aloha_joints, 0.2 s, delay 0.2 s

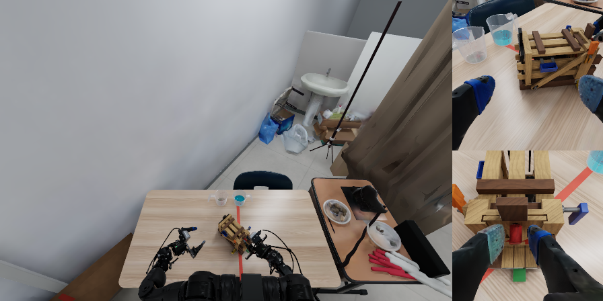R joints -2 29 -31 94 20 14 -16, 290 -30 121, 61 61 -50, 71 -71 0, 21. L joints 2 -63 28 69 -23 -44 -45, 282 219 185, 60 -78 -20, -79 -61 0, 79. Camera -109 75 1221, 70 2 -71, 3 -100 1
[0.029, -1.105, 0.481, 1.211, -0.405, -0.769, -0.778, 0.85, -0.031, 0.502, -0.546, 1.644, 0.344, 0.240, -0.276, 0.23]

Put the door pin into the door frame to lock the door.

[0.029, -1.105, 0.481, 1.211, -0.405, -0.769, -0.778, 0.86, -0.115, 0.590, -0.498, 1.763, 0.386, 0.235, -0.288, 0.23]
